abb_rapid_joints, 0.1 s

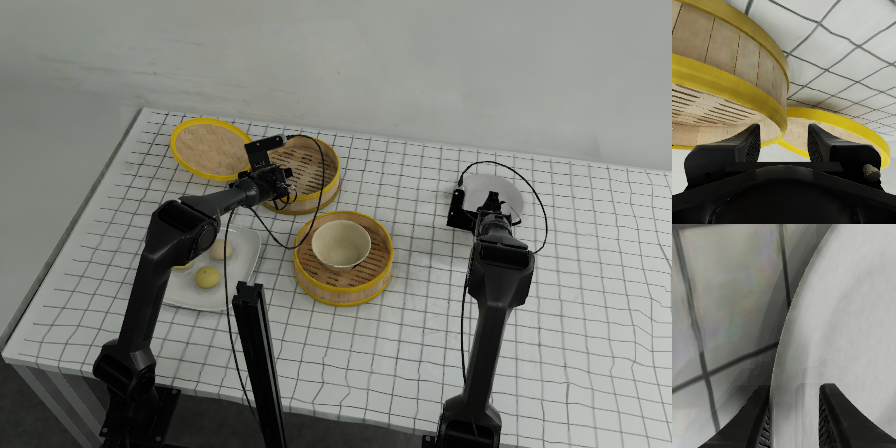R joints -5 129 -84 1 7 -88, 565 -330 22, 68 -4 -73, 73 -5 68, 17. L joints -24 129 -98 57 46 -91, 551 214 81, 63 39 -67, -52 85 0, 40. Camera -411 -153 1137, 63 11 -77, 18 -98 0
T_ROB_R: MoveAbsJ [-4.7,128.6,-84.5,0.8,6.5,-88.2], vmax, fine, tool0;
T_ROB_R: g_MoveTo 16.8;
T_ROB_L: MoveAbsJ [-24.1,128.9,-97.5,57.4,45.6,-90.8], vmax, fine, tool0;
T_ROB_L: g_MoveTo 40.1;

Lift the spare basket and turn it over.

T_ROB_R: MoveAbsJ [-4.8,128.2,-83.9,1.7,5.4,-89.7], vmax, fine, tool0;
T_ROB_R: g_MoveTo 0.0;
T_ROB_L: g_MoveTo 39.5;
